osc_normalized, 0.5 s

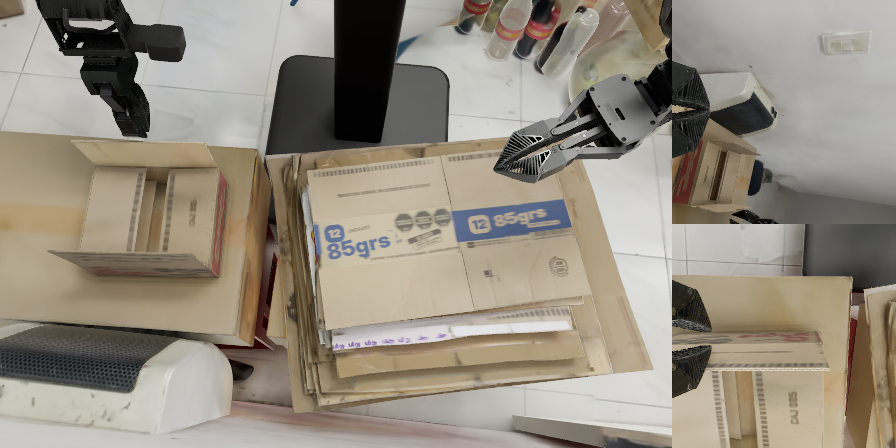R 202 -379 174, 21 3 -98, 98 6 21, 14. L 327 183 406, 44 -87 -24, -89 -45 1, 0. Camera 605 10 944, -32 -3 -95, -10 99 0

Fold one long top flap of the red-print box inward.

[0.390, 0.030, -0.118, -0.036, 0.322, -0.001, 0.71, 0.000, 0.000, 0.000, 0.000, 0.000, 0.000, 1.00]
